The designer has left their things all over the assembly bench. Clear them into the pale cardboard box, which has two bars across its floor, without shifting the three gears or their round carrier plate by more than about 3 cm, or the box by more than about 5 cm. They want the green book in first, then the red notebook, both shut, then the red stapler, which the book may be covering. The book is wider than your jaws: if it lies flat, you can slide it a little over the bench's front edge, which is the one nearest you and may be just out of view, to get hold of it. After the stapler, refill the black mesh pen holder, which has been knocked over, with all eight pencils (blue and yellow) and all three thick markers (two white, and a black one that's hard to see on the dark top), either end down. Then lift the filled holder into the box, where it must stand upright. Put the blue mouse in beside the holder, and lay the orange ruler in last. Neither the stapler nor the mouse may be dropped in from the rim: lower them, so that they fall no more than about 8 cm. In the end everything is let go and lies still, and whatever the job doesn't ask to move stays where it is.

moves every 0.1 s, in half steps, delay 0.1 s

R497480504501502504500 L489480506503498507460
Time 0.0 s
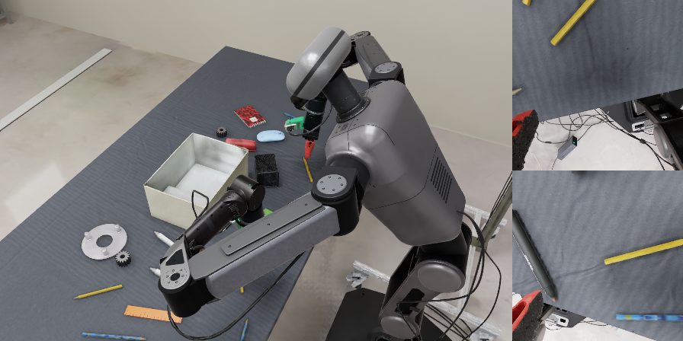C543 R543745536489599488517513598090 L500741426511599506563488577090

R495458505505502509500 L476458512506498513460
R490414511510504516500 L451414528516496527468
R487382518513506522500 L433382538520494538488
R480366523514506529500 L419362545525494547500
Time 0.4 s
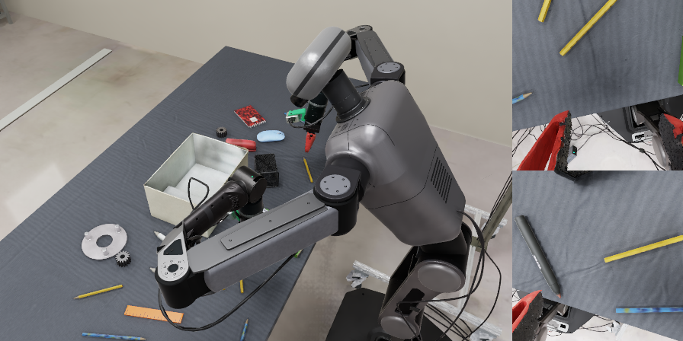C543 R542734537483598492518511598090 L496731429501599511562491578047

R482368523514508527500 L415356547524494549500
R480368521514508527500 L419354545525494547500
R481366519514506529500 L421352546525492547500
R481362519514506529500 L426362542523492542500
